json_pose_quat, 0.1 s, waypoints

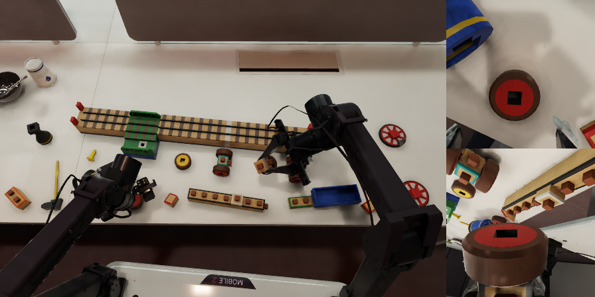R 320 -77 173, -19 73 -66, -85 -46 -25, 31. L 225 284 70, 22 13 -97, 53 -85 0, 70. Camera 15 5 878, 43 4 -90, 8 -100 0
{"right": {"position": [0.320, -0.077, 0.173], "rotation": [0.303, -0.806, 0.425, 0.279], "gripper": 0.031}, "left": {"position": [0.225, 0.284, 0.070], "rotation": [0.035, -0.954, -0.272, -0.124], "gripper": 0.070}}

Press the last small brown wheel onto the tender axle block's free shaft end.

{"right": {"rotation": [0.301, -0.808, 0.424, 0.276], "gripper": 0.000}, "left": {"position": [0.226, 0.283, 0.070], "rotation": [0.036, -0.954, -0.270, -0.127], "gripper": 0.071}}
